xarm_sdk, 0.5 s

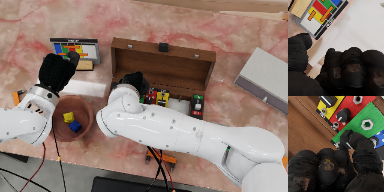R 436 55 107, 0 0 -100, -100 2 0, 16, tips 17 -131 195, 10 -161 195, 8 -122 129, 21 -120 123, 31 -118 111. L 468 281 186, 54 -3 -84, 84 -4 55, 42, tips -14 116 191, -13 173 194, -1 122 126, 9 123 120, 18 125 101. Camera 85 -24 957, 38 6 -93, 15 -99 0
right.set_servo_cartesian([436.2, 55.5, 106.9, -179.9, 0.2, -90.9])
right.set_gripper_position(141)
right.move_thumb(16.7, -130.5, 195.4)
right.move_index(10.3, -161.3, 194.6)
right.move_middle(8.2, -121.7, 129.4)
right.move_ring(21.3, -120.3, 123.3)
right.move_little(31.5, -117.7, 111.0)
left.set_servo_cartesian([468.3, 280.5, 185.8, 146.9, 0.0, 86.9])
left.set_gripper_position(376)
left.move_thumb(-14.0, 115.8, 191.0)
left.move_index(-13.5, 173.1, 194.3)
left.move_middle(-0.9, 122.0, 125.6)
left.move_ring(8.8, 123.0, 119.9)
left.move_little(17.8, 124.8, 100.5)

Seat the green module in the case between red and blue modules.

right.set_servo_cartesian([433.5, 59.1, 102.5, -180.0, 0.4, -90.9])
right.set_gripper_position(66)
right.move_thumb(16.6, -130.5, 195.5)
right.move_index(10.2, -161.6, 194.7)
right.move_ring(21.2, -120.3, 123.1)
left.set_servo_cartesian([468.5, 280.8, 185.9, 147.0, 0.1, 87.0])
left.set_gripper_position(365)
left.move_little(17.8, 124.9, 100.5)
